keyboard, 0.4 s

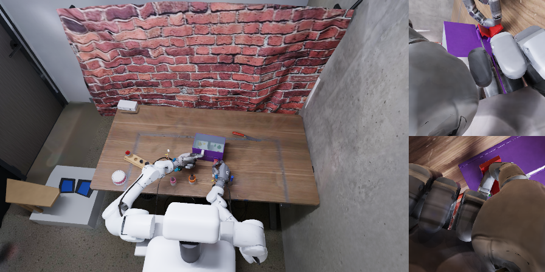R 99 1396 720, -38 66 65, -86 0 -50, 0, tips -50 -161 227, -51 -164 227, -28 -144 134, -8 -148 132, 10 -153 129. L 11 1296 705, 98 -3 -19, 12 87 48, 95, tips -80 113 217, -84 227 215, -32 146 134, -10 144 129, 6 152 117. Camera 1440, 2 83 56, 100 -2 0

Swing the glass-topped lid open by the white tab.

-
